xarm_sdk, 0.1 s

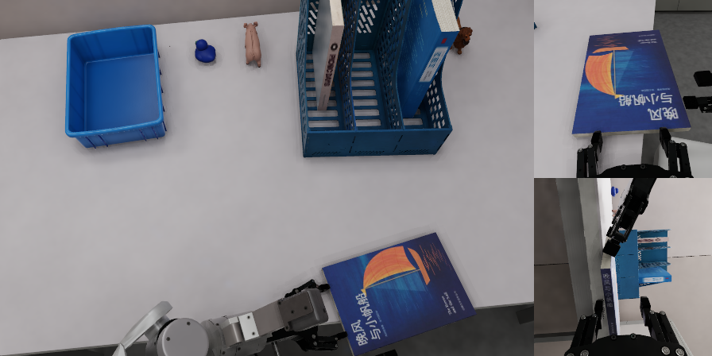R 227 -146 22, 99 16 1, -1 -1 100, 43. L 309 -75 14, 15 -86 -50, -99 -17 0, 70. Camera 207 40 750, 43 -6 -90, -13 -99 0
right.set_servo_cartesian([226.6, -145.6, 22.4, 89.5, -0.8, 99.4])
right.set_gripper_position(510)
left.set_servo_cartesian([309.4, -75.0, 14.3, -179.8, -60.2, -80.3])
left.set_gripper_position(819)

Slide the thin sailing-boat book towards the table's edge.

right.set_servo_cartesian([224.3, -149.1, 4.2, 89.9, 0.0, 98.9])
right.set_gripper_position(514)
left.set_servo_cartesian([309.4, -75.0, 14.3, -179.9, -60.2, -80.3])
left.set_gripper_position(821)
